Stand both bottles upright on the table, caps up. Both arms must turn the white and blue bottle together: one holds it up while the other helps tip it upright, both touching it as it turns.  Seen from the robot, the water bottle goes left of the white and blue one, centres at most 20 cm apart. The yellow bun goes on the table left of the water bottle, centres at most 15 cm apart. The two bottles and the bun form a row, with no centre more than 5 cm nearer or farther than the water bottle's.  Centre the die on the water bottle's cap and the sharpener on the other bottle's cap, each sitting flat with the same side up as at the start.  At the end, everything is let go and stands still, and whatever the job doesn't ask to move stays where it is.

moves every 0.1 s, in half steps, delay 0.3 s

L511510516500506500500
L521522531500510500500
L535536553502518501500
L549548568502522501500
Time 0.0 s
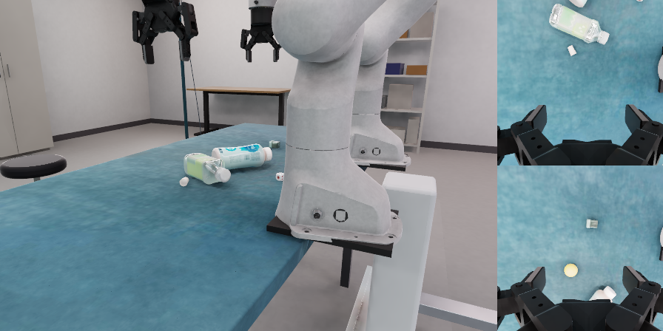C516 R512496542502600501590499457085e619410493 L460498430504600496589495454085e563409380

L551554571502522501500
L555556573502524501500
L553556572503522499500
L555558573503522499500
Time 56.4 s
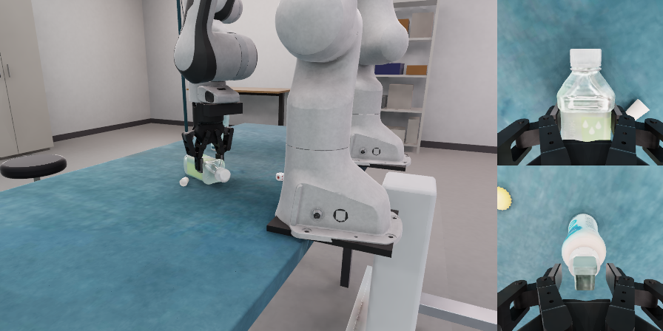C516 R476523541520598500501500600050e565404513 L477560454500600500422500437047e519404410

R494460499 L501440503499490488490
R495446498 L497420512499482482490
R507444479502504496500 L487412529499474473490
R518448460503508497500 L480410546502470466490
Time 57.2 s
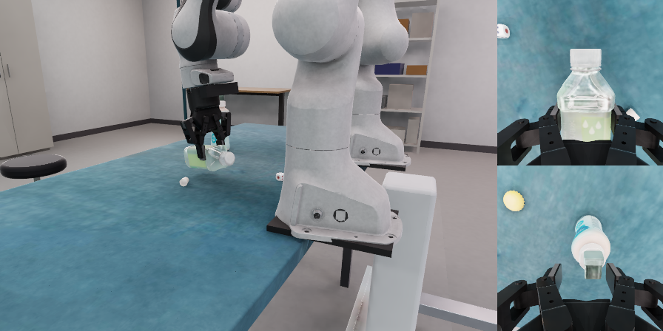C516 R474515537519598498501501600050e570404514 L479550452515599495429507430047e530402405

R560532419505524504492 L475474592500460450490
R559534421506524505492 L473484595501458448490
R557534422506524505492 L469490598501458448490
R557532422506524507500 L469492600500458445490
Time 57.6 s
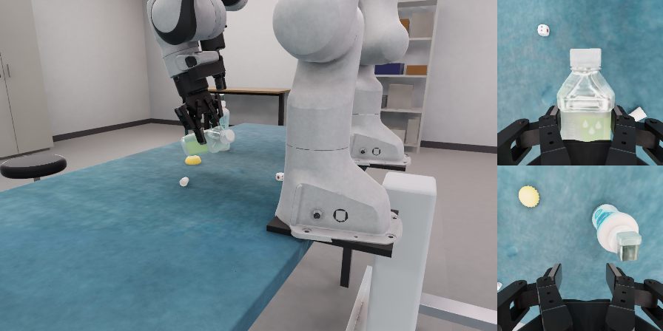C516 R480516525518598498511500599050e577402516 L478541458534594497442518421047e526403405

R555532421506524507500 L469492600500458445490
R557532422506524507500 L468488602499460447490
R557532422504524506500 L468486602501460448490
R555532421504524506500 L468484602501460448490
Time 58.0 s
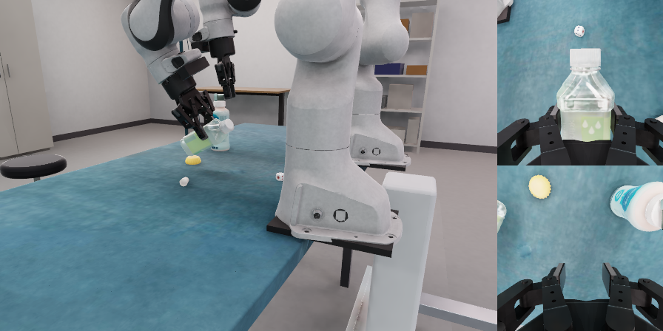C516 R488521512515599498521499598042e584402517 L476540467554584502461527412047e512406410

R555530421504524506500 L469482600501460448490
R554530419504526506500 L467480599499460447490
R555530417502526505500 L466480596499460447490
R553532416502526505500 L465478598499460447490
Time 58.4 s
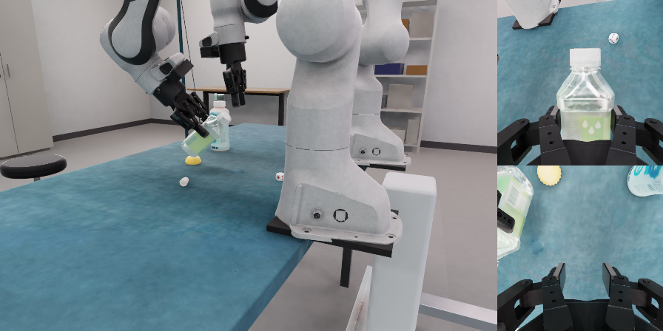C516 R495526501512599498531498595042e589402517 L475539476570571511483531406047e498412415

R554532414500526504500 L463478597502460446490
R554532413498528504500 L463476597502460446490
R555532411498528504500 L462476595502460446490
R554532413498528504500 L462476595500460445490
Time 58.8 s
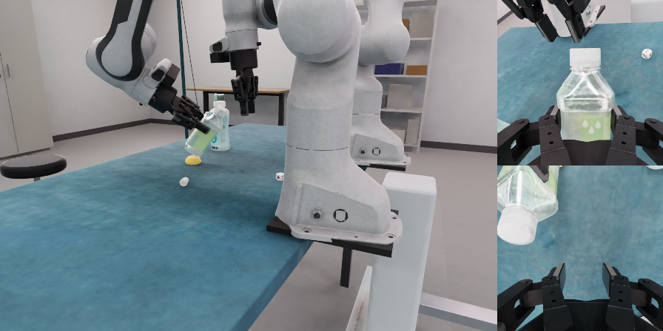C516 R500530491509600500539496592042e591402517 L473538485580557520503529404047e488418417

R554532413498528504500 L460478594502460446490
R554532413498528504500 L460480594502462446490
R554536414498528504500 L460484594502462446490
R553540416501528503500 L459488591502462446490
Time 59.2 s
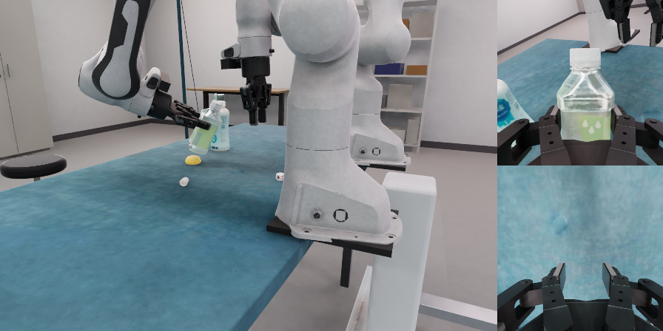C516 R508535477505600500550497587042e592402515 L471537496586537535529522407047e478427420

R549548423502526501500 L461496583504462447490
R542554431500524500500 L461502572504464451490
R533552445501522498500 L462502560506470457490
R525554459500520496500 L465504550507478466490
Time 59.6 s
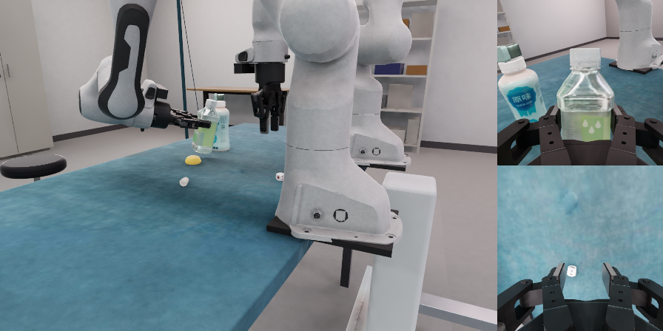C516 R515538465501600500559500581042e592402512 L469539505585520549547511413047e471435421

R518552469500518496500 L465500544509484475490e470552504
R514548473500516496500 L465498539508486482490e475546506
R514544478500514496500 L466494537509488484490
R513534482500512496500 L467490534508490488490
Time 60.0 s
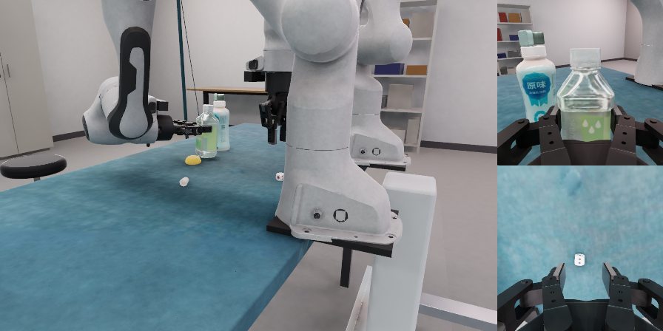C516 R519544458498600500565501576042e588402508 L468544509581508558558502418047e466442422

R509530484500510496500 L468494532507490490490
R508528488500508496500 L469496530507490490490
R508530488500508496500 L469500530507490490490
R508534488500508496500 L469504530507490490490
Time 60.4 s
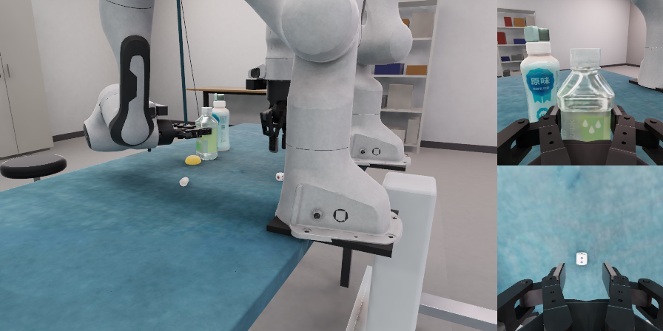C516 R520548457498600500567501574042e584402504 L468545511581505559559500419047e464445422

R508532488502508496500 L470504528506490492490
R507528490502508496500 L470504528506490492490
R507522490502508496500 L470504528505490494490
R504516491502506496500 L470504528505490494490
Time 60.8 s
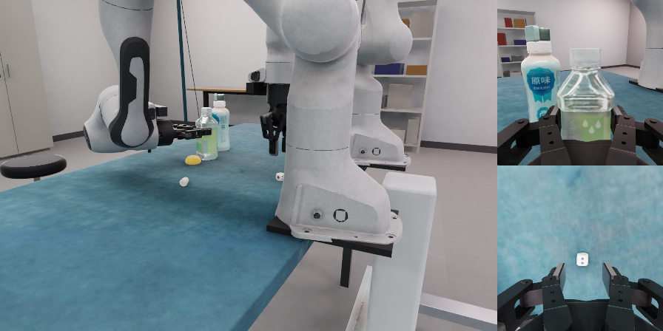C516 R520550456498600500567501574042e581402503 L468546511581504559559500419047e464446422

R503514493502506496500 L470504528505490494490
R503512493502506496500 L470504528505490494490
R501512492502506496500 L473504525505492494490
R500510491 L478504519503494497490
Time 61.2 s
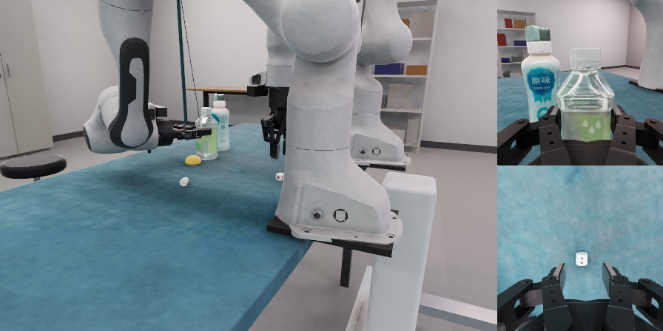C516 R521552456499600500568501574042e580402501 L467546511581504559559500419047e464447422

R499506493 L486506511
R500504496 L493504506
hold
hold
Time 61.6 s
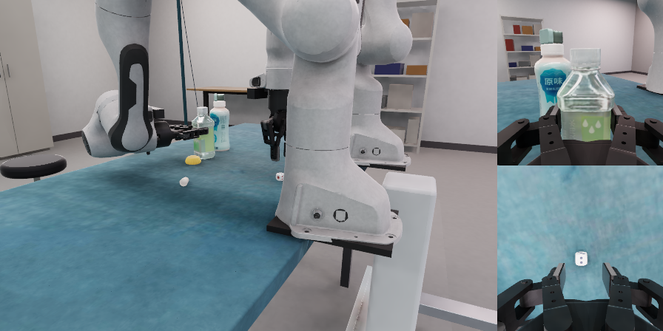C516 R521553456500600501570499572042e578402500 L464546514579500562562500421047e463449423

R502496501
R499496502
R499496502
R499496502
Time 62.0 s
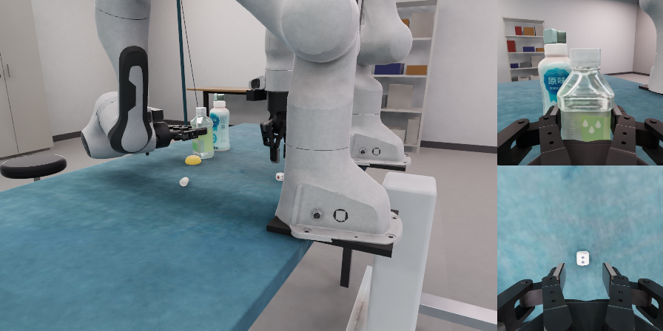C516 R521554455501600501570499572042e577403499 L464546514578499562562500422047e462450423

R499496502
R501496503
R501496503
R501496503
R501496503
R501496503
R501496503
R501496503
R501498503
R503500503
R505500504
R505500504
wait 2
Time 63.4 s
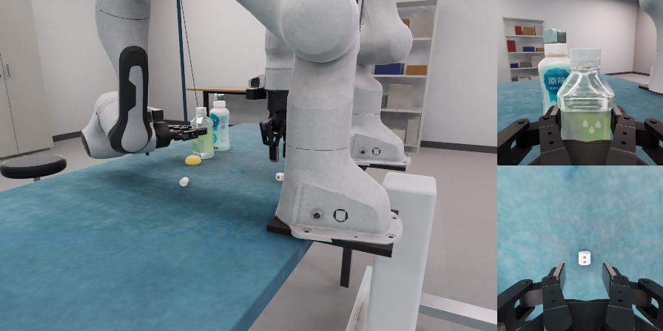C516 R521553455500600501570499572042e577403500 L464546514578499562562500422047e462450423

hold
R500518500
R497534501
R497534501
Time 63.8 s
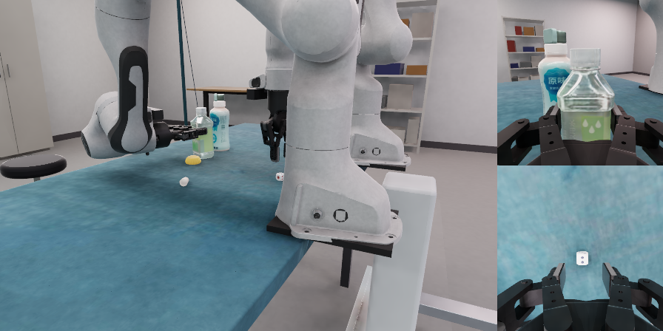C516 R521553455500600501570499571042e577403500 L464546514578499562562500422047e462450423

R496546500
R494550499
R492552499
R491550500 L503502499
R489544500 L503504499
